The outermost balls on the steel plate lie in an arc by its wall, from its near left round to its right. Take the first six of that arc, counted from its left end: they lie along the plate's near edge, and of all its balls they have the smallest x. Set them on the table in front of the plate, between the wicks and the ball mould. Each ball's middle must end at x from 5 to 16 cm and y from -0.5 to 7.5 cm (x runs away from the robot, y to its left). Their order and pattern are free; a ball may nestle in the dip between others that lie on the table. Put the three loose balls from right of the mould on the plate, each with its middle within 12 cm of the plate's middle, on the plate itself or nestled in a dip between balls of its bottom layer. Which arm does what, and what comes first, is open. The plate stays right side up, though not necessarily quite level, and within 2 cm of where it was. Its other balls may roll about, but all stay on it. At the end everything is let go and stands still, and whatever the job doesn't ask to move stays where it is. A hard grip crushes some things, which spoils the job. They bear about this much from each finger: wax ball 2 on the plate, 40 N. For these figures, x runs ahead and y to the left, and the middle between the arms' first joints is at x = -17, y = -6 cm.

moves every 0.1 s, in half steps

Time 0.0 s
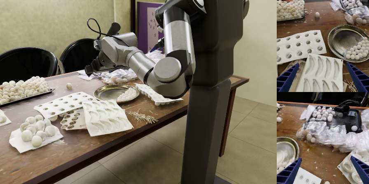C522 R527570612431554549558500582104e609570546 L454575497457557570585499553104e524548403

L509518520487512496460
L519534541474524492460
L525548563464538491460
L530560573457546489460
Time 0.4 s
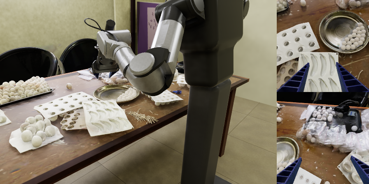C522 R527570612431554549558500582104e609570546 L459583506475573563594503534051e506546410

L531562577454546487471
L531562577454546487487
L531562577453546488500
L530562576453546488500
